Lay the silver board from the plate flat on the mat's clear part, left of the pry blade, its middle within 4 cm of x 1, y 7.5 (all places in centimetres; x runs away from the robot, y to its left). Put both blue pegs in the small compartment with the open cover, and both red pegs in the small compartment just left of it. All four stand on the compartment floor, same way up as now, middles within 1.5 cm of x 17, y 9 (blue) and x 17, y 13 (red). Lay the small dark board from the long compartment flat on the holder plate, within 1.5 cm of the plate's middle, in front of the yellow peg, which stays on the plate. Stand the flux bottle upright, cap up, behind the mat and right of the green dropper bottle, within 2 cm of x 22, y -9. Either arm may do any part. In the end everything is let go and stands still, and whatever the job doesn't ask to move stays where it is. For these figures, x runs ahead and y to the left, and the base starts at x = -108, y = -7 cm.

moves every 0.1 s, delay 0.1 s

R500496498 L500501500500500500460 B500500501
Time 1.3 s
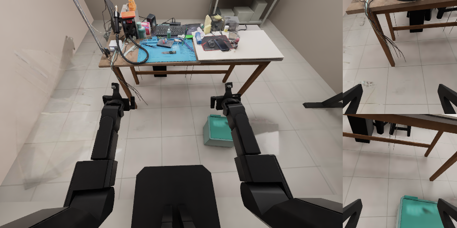C561 R577635354507554584599484502099e585609236 L439632350489553584599513505099e437609232

R499492495 L501501501500500500460
R498479490 L501501501500500500460
R499470484 L501501500500500500460
R501478485 L500501500500500500470
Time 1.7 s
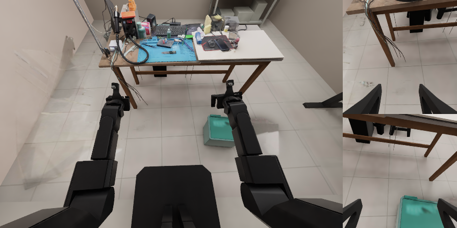C561 R576629352507554584599484502099e585609236 L439632351489553584599513505041e437609232

R503477485 L500501501500500500486
R503475484
R502471483
R502482490
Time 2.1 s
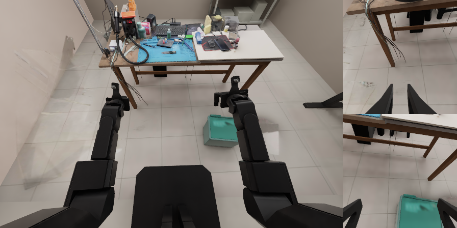C561 R576619348507554584599484502099e586609232 L439632351489552584599513505018e437609232

R502488490
R502491488
R502487488
R502489491
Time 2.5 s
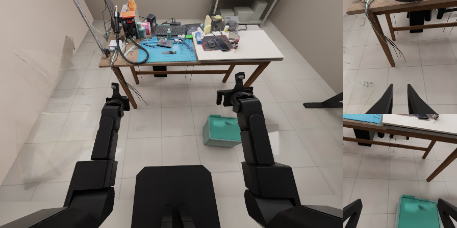C561 R576612345507553584599484502099e587609231 L439632351489552584599513505018e437609232

R502492492
R502496492
R503499493
R502500493
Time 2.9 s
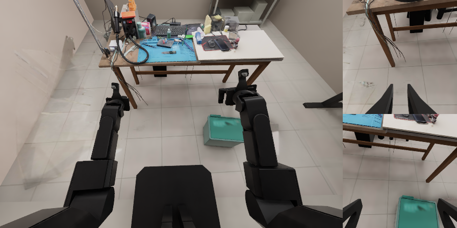C561 R575608344507553585599484502099e587609231 L439632351489552584599513505018e437609232

R503499492
R502497492
R503498493
R502501494
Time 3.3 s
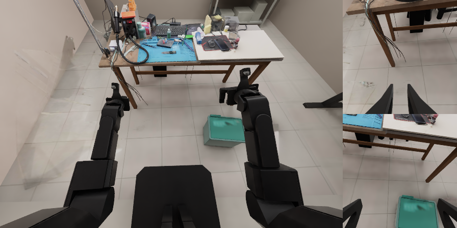C561 R575606343507553585599484502099e587609230 L439632351489552584599513505018e437609232

R503504495
R502505495
R503505495
R502506495
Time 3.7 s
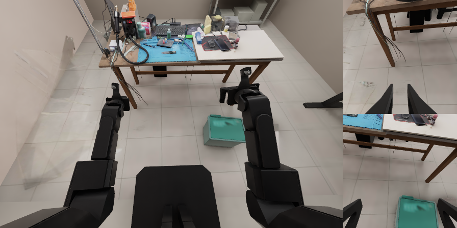C561 R576605342507553585599485502099e587609230 L439632351489553584599513505018e437609232

R502504496
R501502498
hold
hold
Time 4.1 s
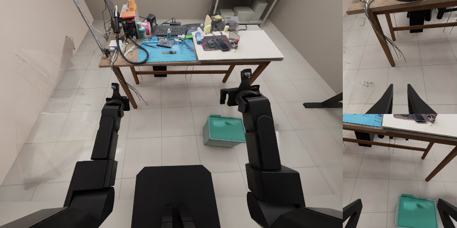C561 R576606341507554584599484502099e588609229 L439632351489553584599513505018e437609233

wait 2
L502497501e498500502
L508489506501502499500e495498507
L518475513504504498500e490496514
L527458521507506498500e483492523
L535443524509508499500e478489530
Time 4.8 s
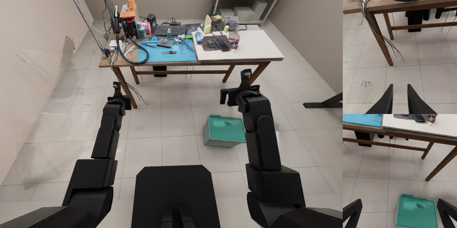C561 R576607341507554584599484502099e588609229 L442630352491553584599511504018e435608235

L544440521509510498500e476485534
L552442513507512497500e474482536
L556448504504514497500e472478537
L557454494502515498500e471474537
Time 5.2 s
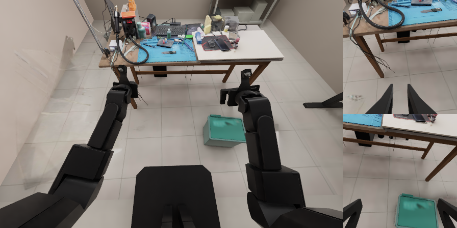C561 R576607341507554584599484502099e588609229 L458611359502548588600507494018e426602247

L555465484499515499500e471471536
L551477473495516499500e472468534
L544489464491516500500e473467532
L533499457488514503500e474466528
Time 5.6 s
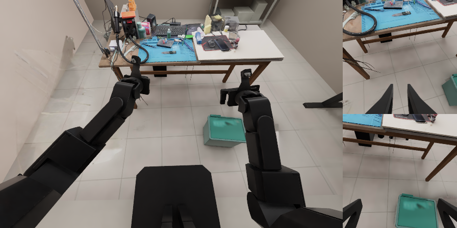C561 R576607341507554584599484502099e588609229 L476603353518554582597502477018e415591261

L524508452485512504500e477466526
L515514449484511505500e479467522
L504517448484509507500e481469517
L495518449483507507500e482471513
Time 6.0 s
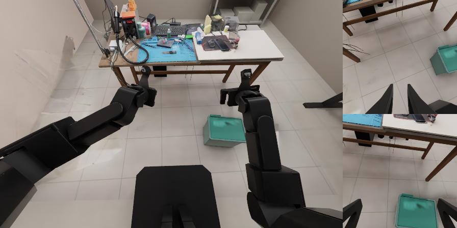C561 R576607341507554584599484502099e588609229 L483609335524572565594500465018e406579270

L492516453484506506500e485475510
L490512461487504505500e488479508
L491508470490503504500e492485506
L495503480494502503500e495491503
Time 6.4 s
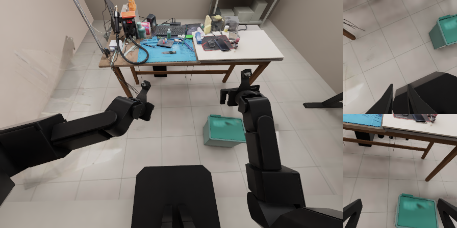C561 R576607341507554584599484502099e588609229 L479616319520586547592500461018e401570273

L499499489e498496502
L503497494
L503497497
L502497497
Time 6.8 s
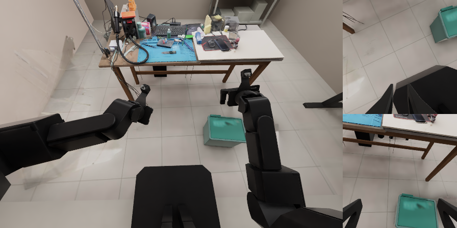C561 R576607341507554584599484502099e588609229 L478617316518588544592500461018e400568274

L502497497
L502497497
L501498497
L500500498
hold
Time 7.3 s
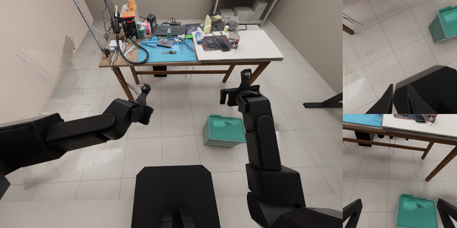C561 R576607341507554584599484502099e588609229 L479616316519588544592500460018e400568274

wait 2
B504502499
B509503497
B514505496
B517507495
B519508495
B519508495
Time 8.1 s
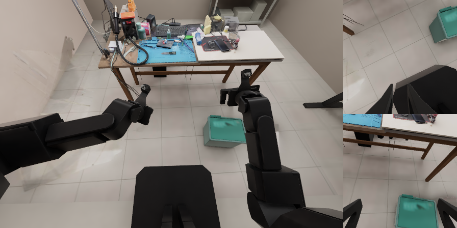C561 R576607342507554584599484502099e588609230 L479616316519588543592500460018e400568275

B519508495
B520508494
B520508494
B520508494
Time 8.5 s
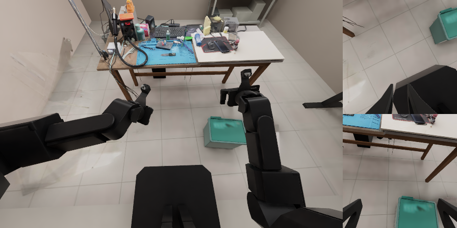C561 R575599339506554584599484502099e587601227 L478608313519588544592500460018e399560271

B519508495
B519508495
B519508495
B519508495
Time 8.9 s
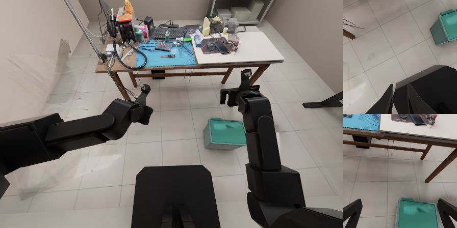C561 R573604342507554584599484501099e584607230 L475614317519588543591500459018e396566276

B519508494
B519508494
B519508494
B519508494
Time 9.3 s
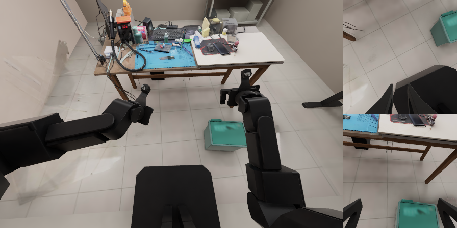C561 R572602340507554584599484502099e584605228 L475612315519588543592500460018e396564273

B519509495
B519509495
B519509495
B520508495
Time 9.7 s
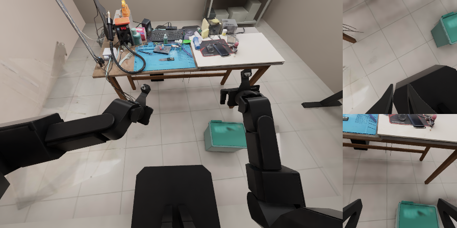C561 R570605340506554584599484503099e583607228 L473615314518588544592500461018e395567271

B520508495
B520508495
B519508495
B519508494
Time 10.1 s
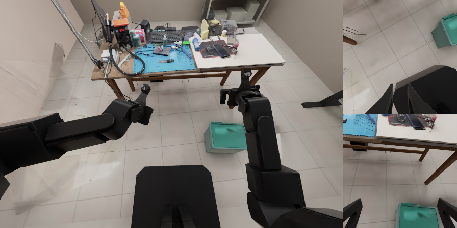C562 R571603341506554584599484503099e584605229 L474612314518588544592500461018e395564272

B519508494
B519508494
B519508495
B519508495
